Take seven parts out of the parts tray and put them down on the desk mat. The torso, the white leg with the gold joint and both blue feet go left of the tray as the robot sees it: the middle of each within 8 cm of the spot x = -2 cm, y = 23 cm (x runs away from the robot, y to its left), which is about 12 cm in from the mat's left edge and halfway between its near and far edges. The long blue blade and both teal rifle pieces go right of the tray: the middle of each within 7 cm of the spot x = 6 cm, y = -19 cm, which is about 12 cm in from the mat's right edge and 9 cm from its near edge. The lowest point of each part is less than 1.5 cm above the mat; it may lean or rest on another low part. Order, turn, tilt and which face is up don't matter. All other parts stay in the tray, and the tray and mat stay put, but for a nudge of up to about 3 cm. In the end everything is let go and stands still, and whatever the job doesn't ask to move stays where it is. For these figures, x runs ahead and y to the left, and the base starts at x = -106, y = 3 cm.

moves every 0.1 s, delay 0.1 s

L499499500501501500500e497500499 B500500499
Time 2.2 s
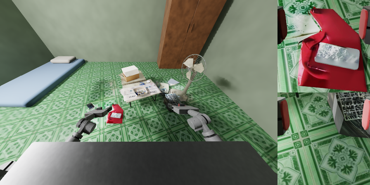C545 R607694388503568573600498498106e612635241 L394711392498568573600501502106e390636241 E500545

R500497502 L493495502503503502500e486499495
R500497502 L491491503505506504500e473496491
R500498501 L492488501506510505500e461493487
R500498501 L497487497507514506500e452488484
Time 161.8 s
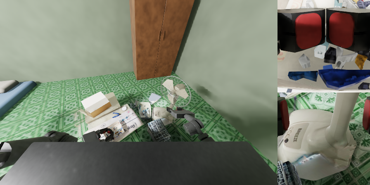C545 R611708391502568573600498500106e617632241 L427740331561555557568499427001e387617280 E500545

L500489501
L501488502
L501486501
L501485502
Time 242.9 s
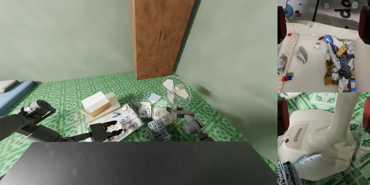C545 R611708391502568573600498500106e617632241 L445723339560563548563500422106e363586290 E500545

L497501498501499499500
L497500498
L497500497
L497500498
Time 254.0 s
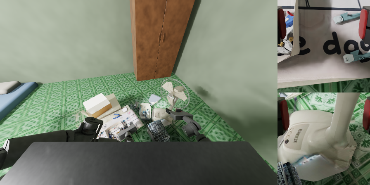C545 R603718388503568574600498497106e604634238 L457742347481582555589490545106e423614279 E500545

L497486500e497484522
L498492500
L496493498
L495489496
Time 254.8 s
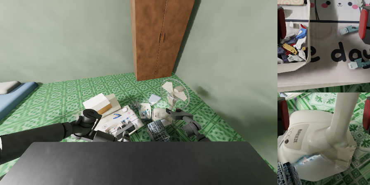C545 R603718388503568574600498497106e604634238 L452735346480581555589491546106e419607289 E500545

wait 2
L496503503499500501500
L491506506498500502500
L490507506498500503500
L490507506499499503500
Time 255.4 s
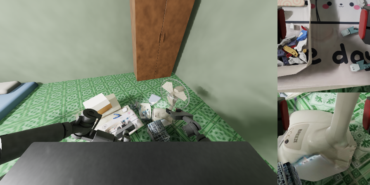C545 R603718388503568574600498497106e604634238 L451736348479582554589493546106e420607289 E500545

L490507506499499503500
L490507505498500503500
L491506505498500502500
L492506505498500502500
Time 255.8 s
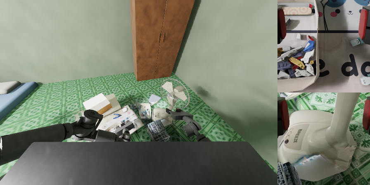C545 R603718388503568574600498497106e604634238 L446738351474581552589498546106e421607287 E500545

L494505504
L497506502
L499508500
L500508500
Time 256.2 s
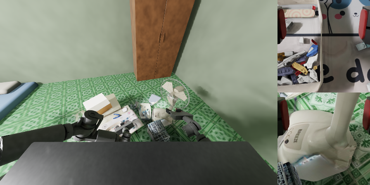C545 R603718388503568574600498497106e604634238 L444741352473582551588500547106e422608286 E500545

L501507500
L500505500
L500505499e503507490
L500505500e503509488
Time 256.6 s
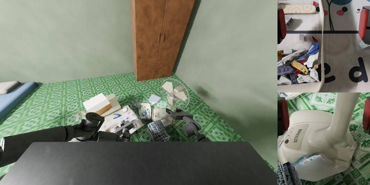C545 R603718388503568574600498497106e604634238 L444744352473582550588500547106e423609284 E500545

L500505501
L499505500
L500503500
L500503500500500501495
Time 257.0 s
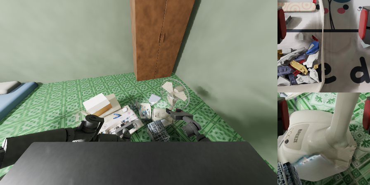C545 R603718388503568574600498497106e604634238 L444746352473582550588500547106e424612280 E500545

L501504500500500501495e504506490
L501502501501500500489
L500502500500500500489
L500501500500500500489
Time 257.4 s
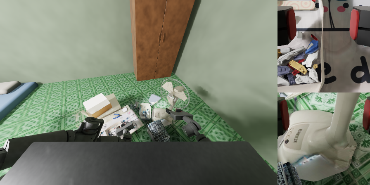C545 R603718388503568574600498497106e604634238 L444747352473582550588501547087e425614277 E500545

L500501500500500500489
L500501500500500500489
L500501500500500500489
L500501500500500500489
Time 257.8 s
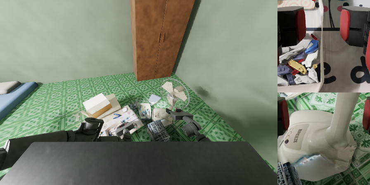C545 R603718388503568574600498497106e604634238 L444747352473582550588500547058e425614276 E500545

L500501500500500500489
L500500500500500500489
L500500500500501500489
L500500500500500500489
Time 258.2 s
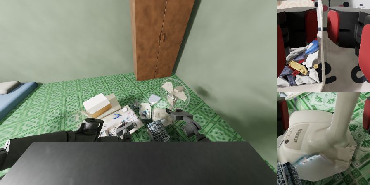C545 R603718388503568574600498497106e604634238 L445747351473582550588500547030e426614276 E500545

L500500500500500500489
L499499500500500501496
L500498501500500501489
L500498500500500500496e498496507
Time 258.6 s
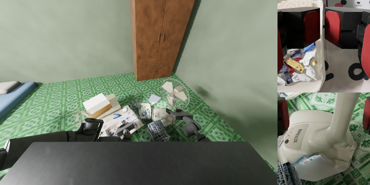C545 R603718388503568574600498497106e604634238 L445747351473582550588500547003e426614276 E500545

L500498500e496495510
L499498501
L500498500500500500505
L500498500
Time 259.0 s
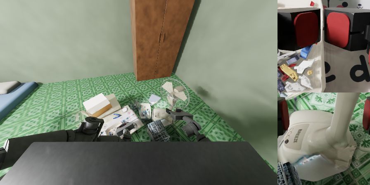C545 R603718388503568574600498497106e604634238 L445747351473582550589500546002e425613278 E500545

L499498500
Le500496506
Le501496505
hold
